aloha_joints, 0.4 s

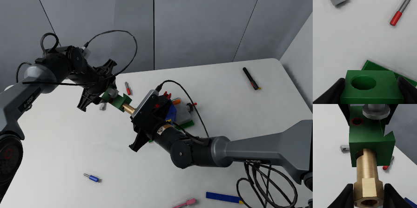R joints 57 113 -56 51 -31 -58, 342 58 159, 77 46 -45, 63 -69 37, 28. L joints -15 111 -87 -13 50 -57, 431 143 164, 26 -26 -93, 69 -63 36, 49. Camera 10 48 710, 55 -8 -83, -14 -99 0
[-0.266, 1.943, -1.517, -0.223, 0.877, -1.000, 0.49, 1.001, 1.967, -0.977, 0.882, -0.549, -1.019, 0.28]

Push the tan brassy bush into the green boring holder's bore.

[-0.267, 1.942, -1.516, -0.225, 0.876, -0.999, 0.05, 0.985, 2.029, -1.090, 0.929, -0.509, -1.088, 0.26]
